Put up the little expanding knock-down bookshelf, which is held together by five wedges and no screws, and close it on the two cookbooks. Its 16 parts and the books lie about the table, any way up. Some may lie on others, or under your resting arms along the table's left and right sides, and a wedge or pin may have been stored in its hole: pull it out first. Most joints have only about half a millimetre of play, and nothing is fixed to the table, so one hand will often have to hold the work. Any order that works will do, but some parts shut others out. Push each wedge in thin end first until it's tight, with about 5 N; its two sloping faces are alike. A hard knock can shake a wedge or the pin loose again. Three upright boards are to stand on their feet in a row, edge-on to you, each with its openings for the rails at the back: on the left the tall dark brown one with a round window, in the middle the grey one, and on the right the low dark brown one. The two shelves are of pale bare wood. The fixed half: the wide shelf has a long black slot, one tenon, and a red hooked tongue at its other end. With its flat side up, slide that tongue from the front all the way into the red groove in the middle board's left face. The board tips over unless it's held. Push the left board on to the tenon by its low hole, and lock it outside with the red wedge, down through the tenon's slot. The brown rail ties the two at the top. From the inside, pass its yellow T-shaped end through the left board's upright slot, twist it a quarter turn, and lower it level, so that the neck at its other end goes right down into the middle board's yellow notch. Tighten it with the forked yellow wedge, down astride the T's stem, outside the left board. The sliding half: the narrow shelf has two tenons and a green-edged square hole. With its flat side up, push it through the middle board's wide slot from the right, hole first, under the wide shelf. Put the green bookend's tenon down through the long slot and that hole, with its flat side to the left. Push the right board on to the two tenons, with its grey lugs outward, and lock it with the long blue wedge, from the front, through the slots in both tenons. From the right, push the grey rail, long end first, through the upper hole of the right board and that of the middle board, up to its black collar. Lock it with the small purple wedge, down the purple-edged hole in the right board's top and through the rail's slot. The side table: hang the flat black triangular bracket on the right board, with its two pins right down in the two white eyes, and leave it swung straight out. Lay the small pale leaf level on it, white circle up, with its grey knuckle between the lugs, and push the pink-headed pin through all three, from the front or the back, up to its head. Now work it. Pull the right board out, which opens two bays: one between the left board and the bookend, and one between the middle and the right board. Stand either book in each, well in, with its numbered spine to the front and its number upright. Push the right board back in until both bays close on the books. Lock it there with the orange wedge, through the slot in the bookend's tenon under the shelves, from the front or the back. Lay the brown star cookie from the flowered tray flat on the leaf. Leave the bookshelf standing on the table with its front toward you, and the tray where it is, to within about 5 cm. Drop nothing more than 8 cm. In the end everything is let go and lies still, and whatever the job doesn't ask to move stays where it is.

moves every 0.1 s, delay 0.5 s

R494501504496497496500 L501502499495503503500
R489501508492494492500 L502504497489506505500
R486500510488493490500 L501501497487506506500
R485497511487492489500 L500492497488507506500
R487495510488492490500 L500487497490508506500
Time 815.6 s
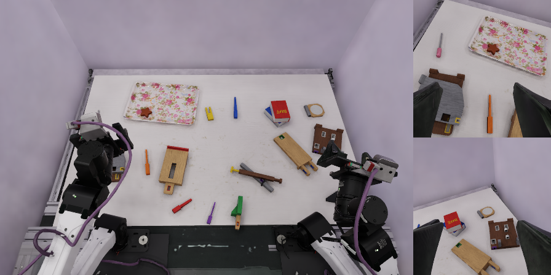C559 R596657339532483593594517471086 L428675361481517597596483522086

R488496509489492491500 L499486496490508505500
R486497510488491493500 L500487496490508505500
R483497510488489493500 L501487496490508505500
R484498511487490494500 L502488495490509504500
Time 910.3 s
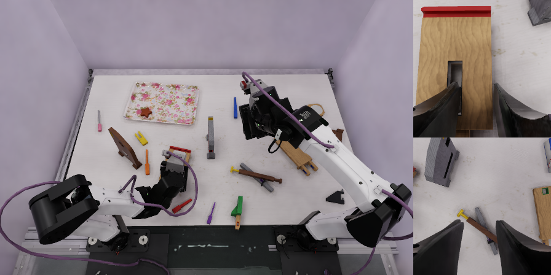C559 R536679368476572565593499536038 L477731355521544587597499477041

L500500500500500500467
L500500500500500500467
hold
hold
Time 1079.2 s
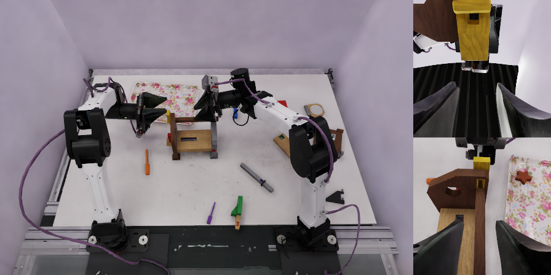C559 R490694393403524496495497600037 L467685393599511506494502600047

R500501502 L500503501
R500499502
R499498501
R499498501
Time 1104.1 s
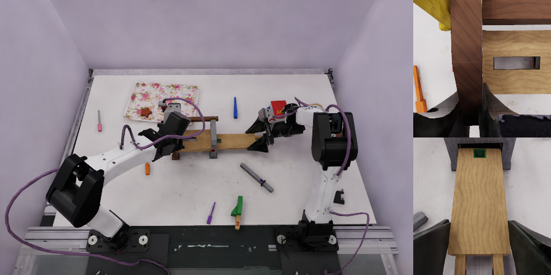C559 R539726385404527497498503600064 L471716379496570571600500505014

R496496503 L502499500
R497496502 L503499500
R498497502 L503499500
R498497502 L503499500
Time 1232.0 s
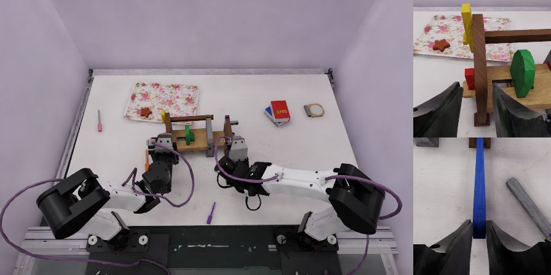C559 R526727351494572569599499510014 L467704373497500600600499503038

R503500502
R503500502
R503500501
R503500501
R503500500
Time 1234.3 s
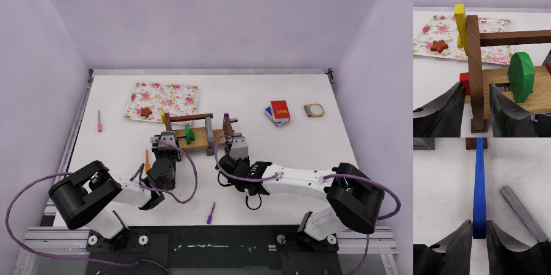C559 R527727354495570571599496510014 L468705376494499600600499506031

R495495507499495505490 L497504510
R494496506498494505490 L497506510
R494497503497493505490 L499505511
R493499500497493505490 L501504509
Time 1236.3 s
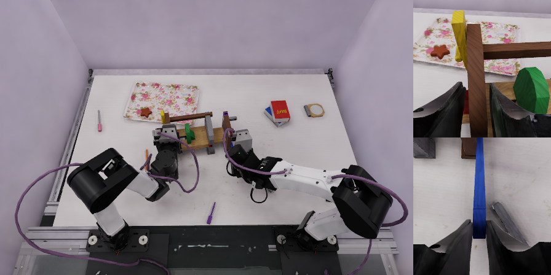C559 R530726360488570570598499518014 L467707384489498599599499511031

L501501499500500500487
L501501499500500500487
hold
hold
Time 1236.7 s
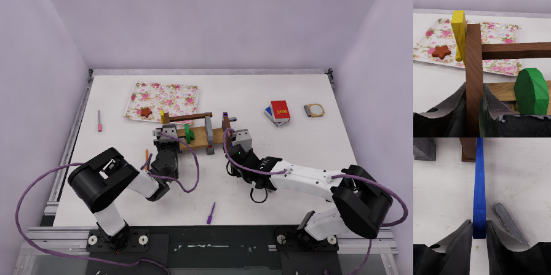C559 R529725360487570570598500518014 L467707385489498599599499511014

hold
hold
R500501503500499499490
R498500507500497500490
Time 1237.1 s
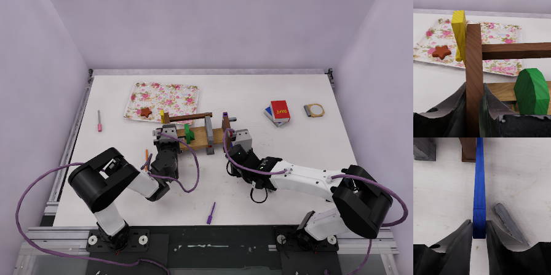C559 R529726360487570571598500518014 L467707385489498599599499511014

R499501509
R499502509
R499503506
R499503503
R499503502
R499503502
R499504502
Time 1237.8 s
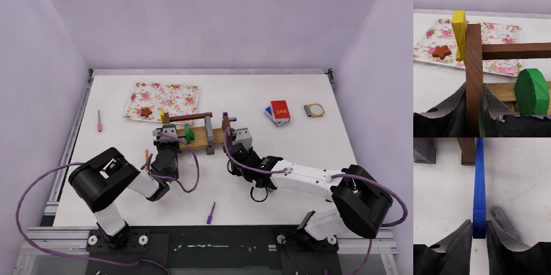C559 R529725361486569571598500519014 L467707385488498599599499512014

R498505503
R498505503
R498504503
R498503503
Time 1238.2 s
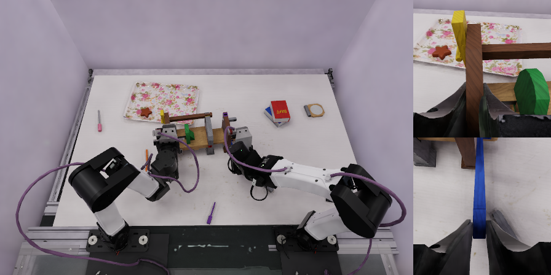C559 R529725362485569571598500520014 L467707385488498599599499512014

R498503504
R499504504
R499504504499500500490
R498501505
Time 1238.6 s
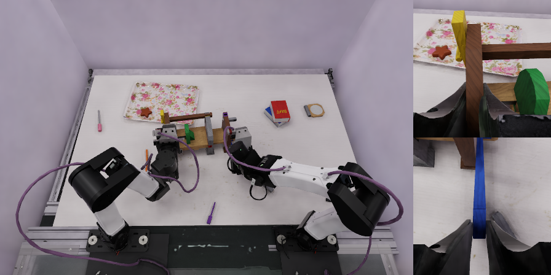C559 R529727363486570570598499520014 L467707385488498599599499512014

R498499506
R497498507
R497498506
R497498504
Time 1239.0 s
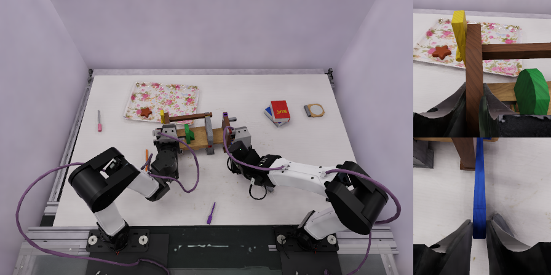C559 R529727364486570570598500520014 L467707385488498599599499512014

R498498503
R498498503
R498498502
R498498501
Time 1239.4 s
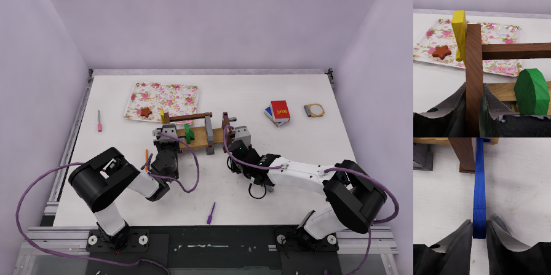C559 R529728365486570570598499520014 L467707385488498599599499512014

R499498499
hold
hold
hold
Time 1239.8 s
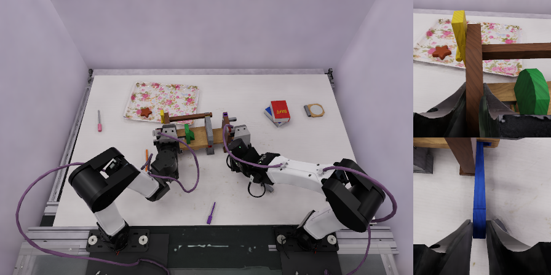C559 R529728365486570570598499520014 L467707385488498599599499512014

R498499507
R497499515
R495499522
R495499526
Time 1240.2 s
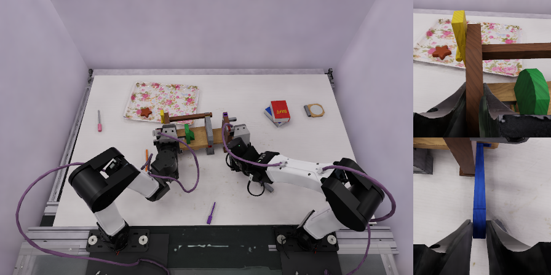C559 R529727366486571570598499520014 L467707385488498599599499512014

R495499526
R494499526
R495499523503500501490
R495498522503500501490
R495493524506502503490 L508502499499505501490
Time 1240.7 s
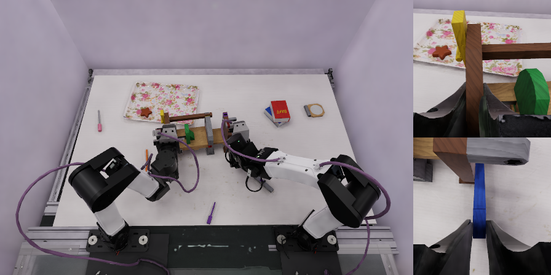C559 R528727369487571569598499520014 L467707385488498599599499512014

R495488527509504505490 L514504498498509501490
R494484528512505507490 L519506497497512502490
R494479531514506508490 L524508496497514503490
R493479531514506508490 L523508496497514503490
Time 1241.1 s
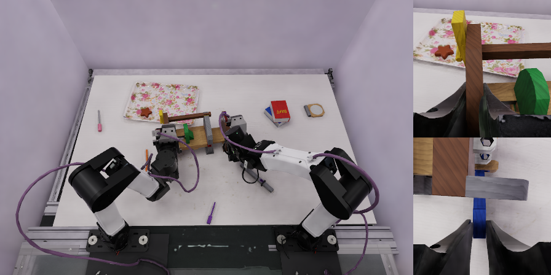C559 R527727374486573567598499522014 L466707385486498599599499514014

R494480531514506508490 L523508496497514502490
R494484527512505506490 L519506497497512502490
R495487524510505506490 L516505498498510502490
R496489521509504505490 L514504498498508501490
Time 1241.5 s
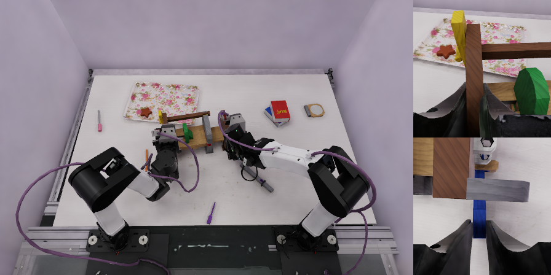C559 R526727376486573567597498523014 L466707385485498599599499515015

R496489521509504505490 L514504499498508501490
R497491519508504504490 L512503499498507501490
R497494517507504504490 L509502499499506501490
R498496515506503503490 L507501500499505500490
R498498513505503503490 L505500500499503500490
R499498512505503502490 L504500500
R499498512505503502490 L504500500
R499498512505503502490 L504500500
R499498512505503502490 L505500500499503500490
R499499512505503502490 L505500500499503500490
R499498512505503502490 L504500500
R499498512505503502490 L504500500
R499498512505503502490 L504500500
R499498512505503502490 L504500500
R499498512505503502490 L504500500
R499498512505503502490 L504500500
R499498512505503502490 L504500500
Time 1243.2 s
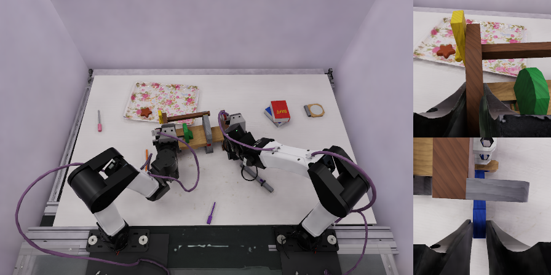C559 R526727376485573567597499523014 L466707385485499599599499515015

R499498512505503502490 L504500500
R499498512505503502490 L504500500
R497499515503500502490 L504500500
R496499518501498501490 L504500500
R496499520 L504500500
R495499521 L504500500
R494494524506500504490 L509502499500505500490
R493489528510501505490 L515504498499508501490
R491485531512502506490 L519505497499510501490
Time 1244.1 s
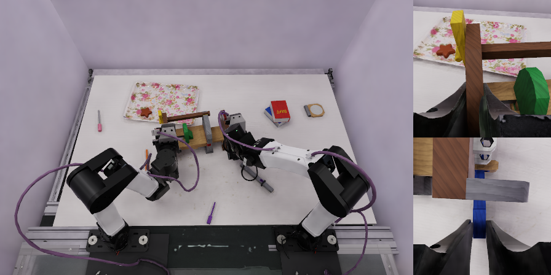C559 R526727376485573566597499523014 L466707385485499599599499515015

R490481535515503507490 L522506496498513502490
R490481535515503507490 L522506496499513502490
R490481535515503507490 L522506496499512502490
R491484531513503506490 L518505497499510501490
